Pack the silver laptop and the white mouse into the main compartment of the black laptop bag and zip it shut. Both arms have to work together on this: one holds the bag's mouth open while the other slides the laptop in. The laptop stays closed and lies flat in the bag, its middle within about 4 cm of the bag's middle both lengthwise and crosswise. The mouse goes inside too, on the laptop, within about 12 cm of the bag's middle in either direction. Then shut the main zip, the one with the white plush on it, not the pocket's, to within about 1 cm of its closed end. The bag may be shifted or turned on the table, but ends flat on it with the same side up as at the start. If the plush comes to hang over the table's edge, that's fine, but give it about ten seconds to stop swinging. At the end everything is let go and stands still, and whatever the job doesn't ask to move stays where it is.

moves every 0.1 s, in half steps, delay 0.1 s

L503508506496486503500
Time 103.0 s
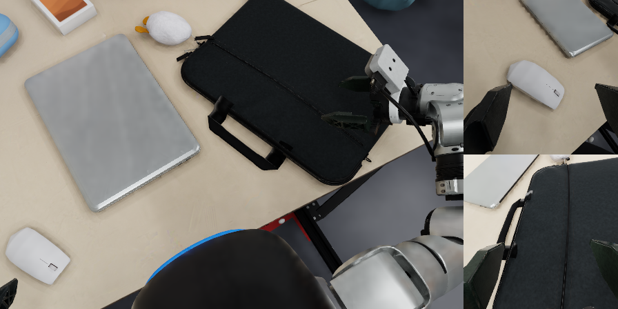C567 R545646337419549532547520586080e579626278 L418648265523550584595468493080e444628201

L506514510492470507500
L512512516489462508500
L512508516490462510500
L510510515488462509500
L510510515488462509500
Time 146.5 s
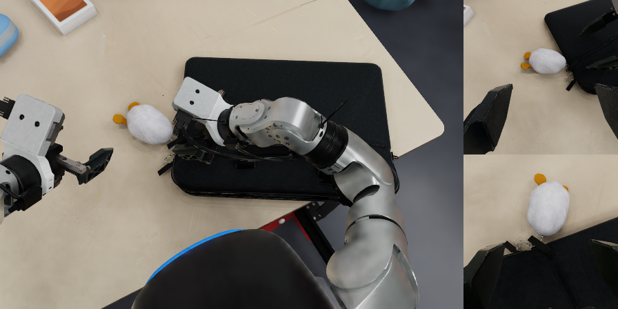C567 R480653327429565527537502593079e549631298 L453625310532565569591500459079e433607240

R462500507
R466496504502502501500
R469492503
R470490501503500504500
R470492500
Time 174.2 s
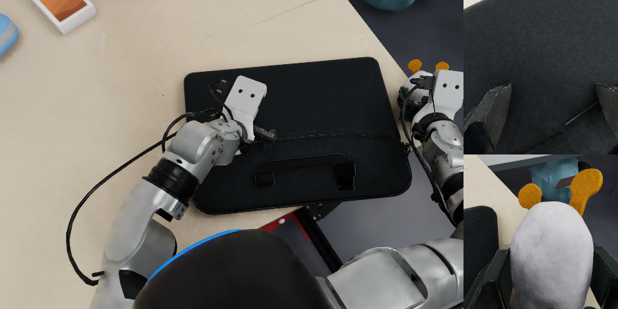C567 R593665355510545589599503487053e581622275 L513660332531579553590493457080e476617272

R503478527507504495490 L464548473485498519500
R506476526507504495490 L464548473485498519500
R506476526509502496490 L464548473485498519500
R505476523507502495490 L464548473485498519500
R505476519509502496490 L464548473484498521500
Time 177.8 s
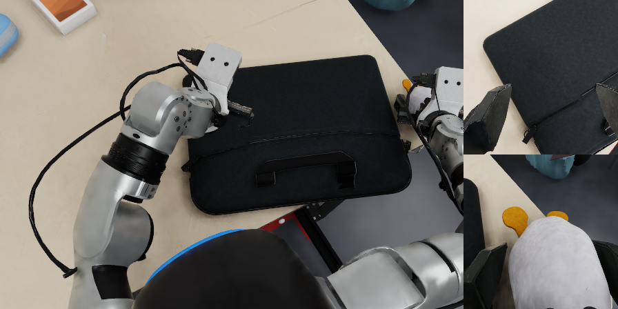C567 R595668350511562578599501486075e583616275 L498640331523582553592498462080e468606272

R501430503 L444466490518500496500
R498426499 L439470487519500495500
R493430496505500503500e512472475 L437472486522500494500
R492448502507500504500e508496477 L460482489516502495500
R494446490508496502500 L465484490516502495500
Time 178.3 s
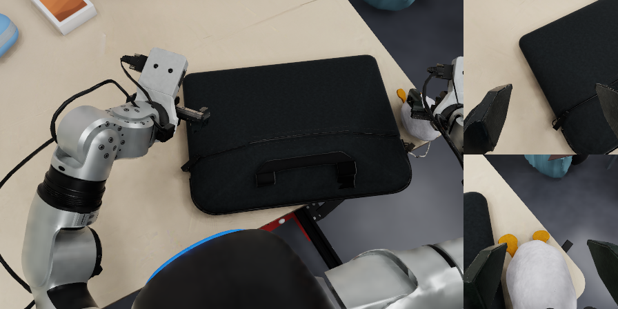C567 R595656348510563577599502485075e585608270 L482635329524573564594499466080e454611266

R500446466505494496500 L455486491517500494500e451504461
R497444448505492498500 L459488496513498498500e460498469
R487438449511490501500 L492492498507504499500
R488446455510490499500 L514500499500506500500
R491458458506492497500e502502442 L507498499
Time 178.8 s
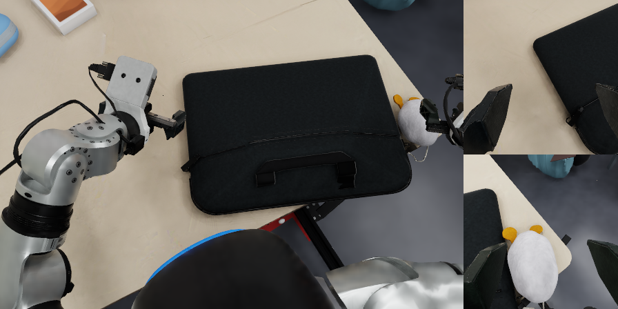C567 R596648335507563577599503488075e588605258 L476634328526568569594499466080e447612261

R492468466506492497500e499506452
R498478467505494496500
R499482472503494495500
R504486477
R505488482
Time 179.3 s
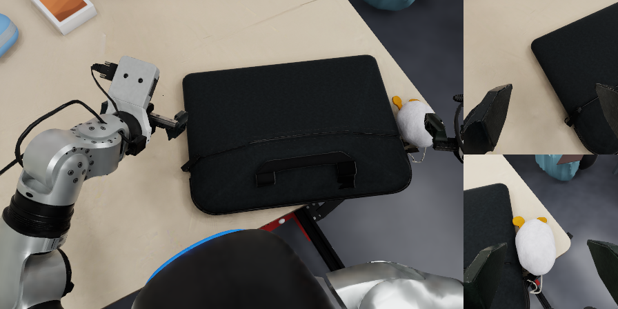C567 R594644328503561579600503493075e588605249 L477634327526568568594499465080e447612261

R507488483
R507490483
R507490483502498496500
R507490483
R509492489
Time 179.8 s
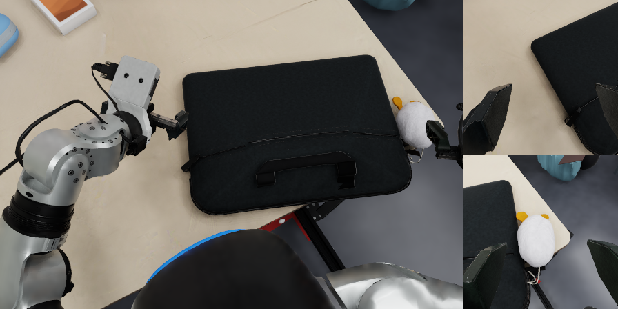C567 R593643325502561579600503495075e587604246 L477634327526568569594499465080e447612262

R508492493
R508494498
R511494497
R511496497
R511496497
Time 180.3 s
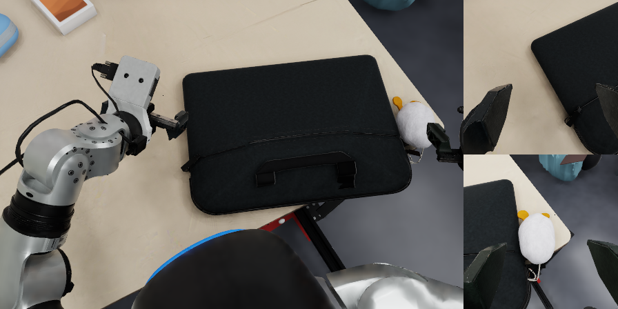C567 R593643324502561579600503495075e587604245 L477634327526568569594499465080e447612262

R507496499
R504496500
R503498499
hold
hold
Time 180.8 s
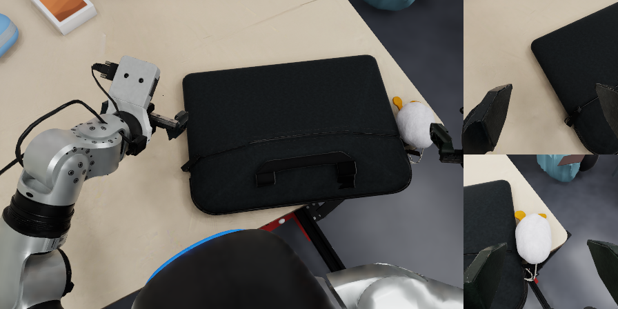C567 R594643324503561580600502495075e587604244 L477634327526568569594499465080e447612262

hold
hold
hold
hold
hold
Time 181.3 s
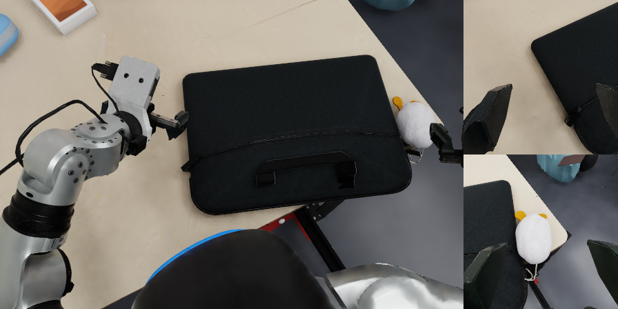C567 R594643324503560580600502495075e587604244 L477634327526568569594499465080e447612262

hold
hold
hold
hold
hold
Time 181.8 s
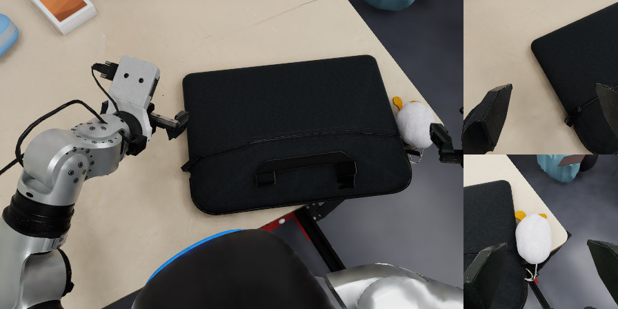C567 R594643324503560580600502495075e587604244 L477634327526568569594499465080e447612262

hold
hold
hold
hold
hold
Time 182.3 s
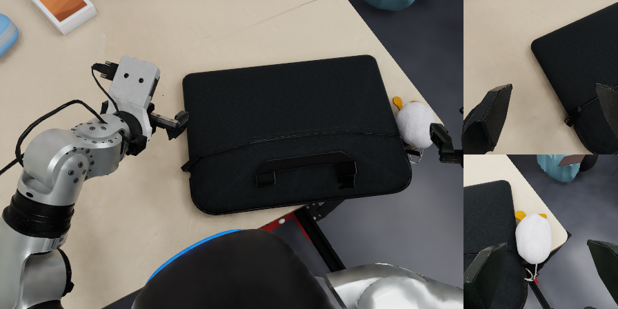C567 R594643324503560580600502495075e587604244 L477634327526568569594499465080e447612262

done
